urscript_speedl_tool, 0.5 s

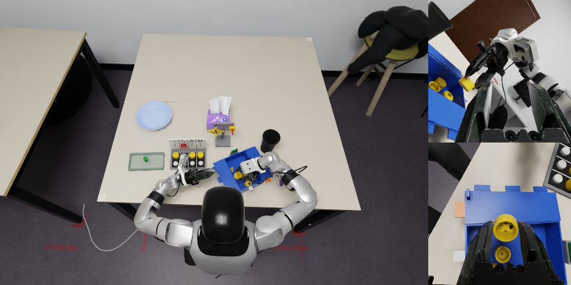R 118 965 378, -67 74 -8, -34 -21 92, 28. L 6 906 367, 95 -27 16, -13 -81 -57, 39. Camera 1077, 1 87 48, 100 -1 0

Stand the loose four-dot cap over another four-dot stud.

speedl(in_tool([0.060, 0.020, 0.003, -0.32, 0.60, 0.08]), a=5) # right
rq_move(255) # right
speedl(in_tool([0.001, -0.001, 0.000, 0.00, 0.00, 0.00]), a=5) # left
rq_move(132) # left
